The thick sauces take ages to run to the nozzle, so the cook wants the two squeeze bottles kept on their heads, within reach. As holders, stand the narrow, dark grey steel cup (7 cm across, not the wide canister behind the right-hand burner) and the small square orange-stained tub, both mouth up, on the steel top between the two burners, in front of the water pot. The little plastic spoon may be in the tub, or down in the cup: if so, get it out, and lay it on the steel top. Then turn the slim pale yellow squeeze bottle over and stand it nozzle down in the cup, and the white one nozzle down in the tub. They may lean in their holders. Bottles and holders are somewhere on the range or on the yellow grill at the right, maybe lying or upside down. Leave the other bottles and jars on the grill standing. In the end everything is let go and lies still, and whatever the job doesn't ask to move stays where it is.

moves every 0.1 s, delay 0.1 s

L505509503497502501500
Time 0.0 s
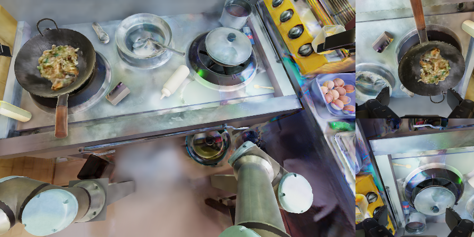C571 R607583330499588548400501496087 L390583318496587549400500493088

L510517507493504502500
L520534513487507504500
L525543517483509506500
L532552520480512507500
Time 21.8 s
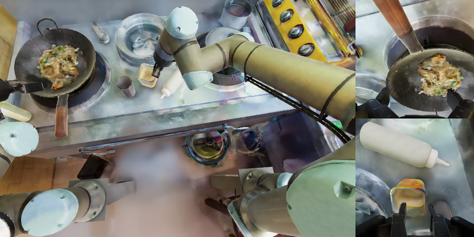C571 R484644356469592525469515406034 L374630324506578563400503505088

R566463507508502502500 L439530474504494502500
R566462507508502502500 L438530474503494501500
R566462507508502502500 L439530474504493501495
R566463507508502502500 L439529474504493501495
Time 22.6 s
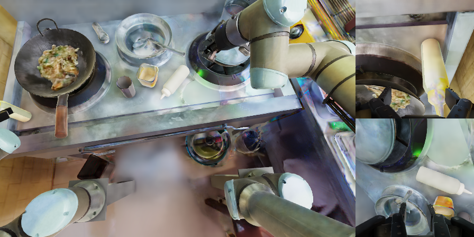C571 R530617361467583545463532413034 L332650306493572569401500490083

R516492501 L486506495
R507497501 L493503498
hold
hold
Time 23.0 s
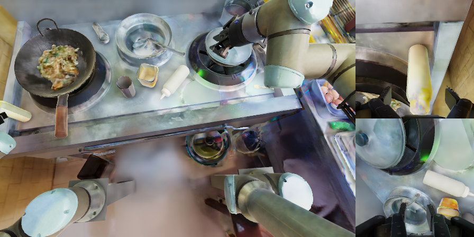C571 R536614362467582547462534414034 L326653304491571570401500488083

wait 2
L498507508
L496514515
L495519520
L495518519
L497518518
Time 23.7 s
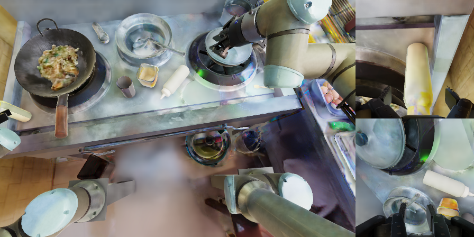C571 R536614362467582547462534414034 L325658309491571570401500488083

L497517517
L498516516
L498515515
L500509510500500500460
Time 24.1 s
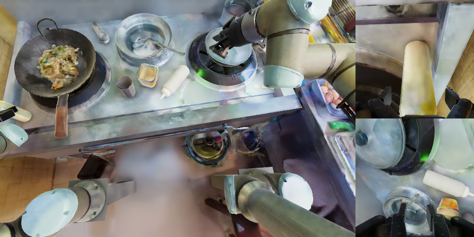C571 R536614362467582547462534414034 L324663314491571570401500488083

L500504504500500500460
L500500500500500500460
L500500500500499500460
L500500500500499500460
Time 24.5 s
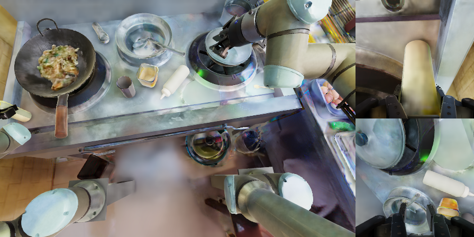C571 R536614362467582547462534414034 L323665317491571570401500488053

L500500500500500500460
L500500500500500500460
hold
hold
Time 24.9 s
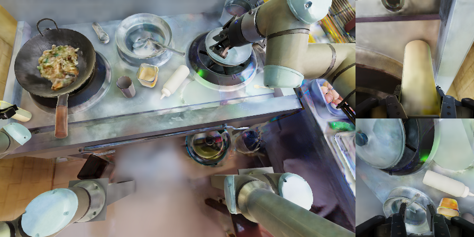C571 R536614362467582547462534414034 L323665317491571570401500488052

hold
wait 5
L500489500
L500477500
L500460500
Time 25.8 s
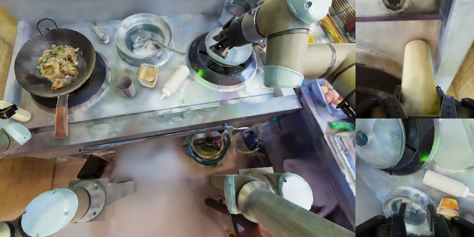C571 R536614362467582547462534414034 L324664317491571570401500487052

L499452501
L500446501501500499490
L501446502
L514449506500497494490
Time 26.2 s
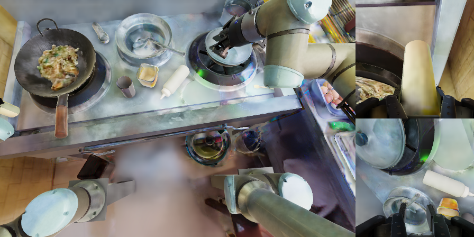C571 R536614362467582547462534414034 L324647317492571570401501487052

L525452512498495489490
L544461520497491481490
L554467525497489476490
R490501498503497500500 L563473528496487473490
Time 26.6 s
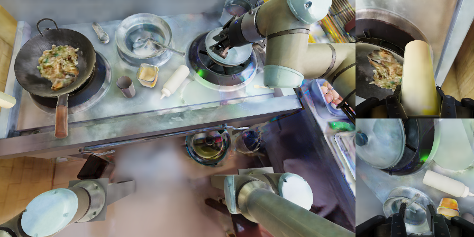C571 R536614362467582547462534414034 L334631322498573568403516480052

R480503497505494500500 L563472529496487473490
R461506493510489500508 L564476528495486472490
R450508492513485501508 L564481527494485471490
R438510489517482501514 L563489523492485470490
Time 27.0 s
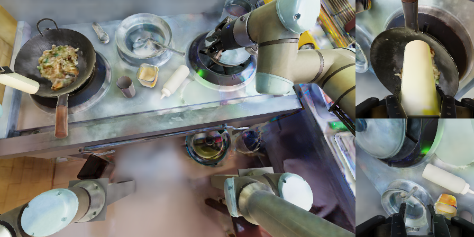C571 R527615360463578550470541414037 L358622332513575565420546463052

R434510489517480501507 L561493522491485470490
R431511488518480500513 L558500518489485470490
R431510489518479500508 L556504517488485471490
R431511488518480500513 L554509515487486471490
